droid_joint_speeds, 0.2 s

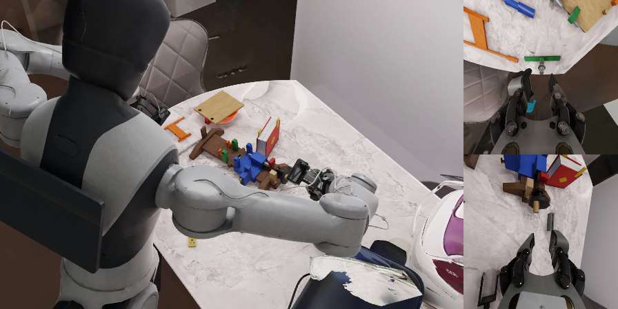R joints -1 -22 -27 -79 -70 -22 -28, 477 -311 111, 45 66 -61, 86 -12 50, 31. L joints -1 -33 14 -105 25 -32 -64, 375 262 122, 3 -1 -100, -99 -10 -3, 30. Camera -613 -669 1398, 60 35 -72, 50 -87 0

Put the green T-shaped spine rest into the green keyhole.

[0.00, 0.00, 0.00, 0.00, 0.00, 0.00, 0.00, 0.73, -0.01, 0.01, 0.01, 0.11, -0.11, -0.07, -0.04, 0.75]
